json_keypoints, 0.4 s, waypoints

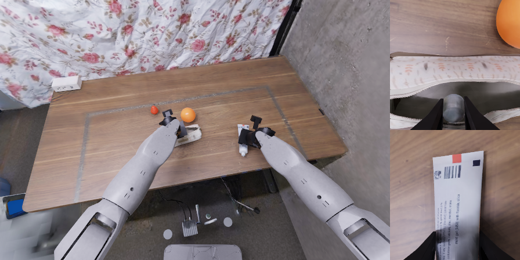R 620 -186 23, 47 12 -88, -18 -96 -23, 43. L 629 146 49, 39 0 -92, 32 -94 14, 22. Base. Head 0 59. Camera 160 58 847, 53 0 -85, 0 -100 1
{"right": {"points": [564.0, -200.1, 128.0, 625.7, -155.6, 30.0, 614.2, -216.2, 15.7]}, "left": {"points": [581.5, 146.1, 159.1, 635.6, 126.3, 51.8, 622.1, 165.2, 45.9]}, "base": [0.0, 0.0, 0.000], "head": [0.000, 1.022]}

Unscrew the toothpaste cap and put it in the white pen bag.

{"right": {"points": [566.3, -204.0, 130.2, 627.1, -162.7, 31.2, 616.9, -217.1, 18.5]}, "left": {"points": [587.5, 146.1, 151.1, 638.1, 136.4, 42.2, 631.6, 155.1, 39.4]}, "base": [-0.2, -0.2, 0.001]}
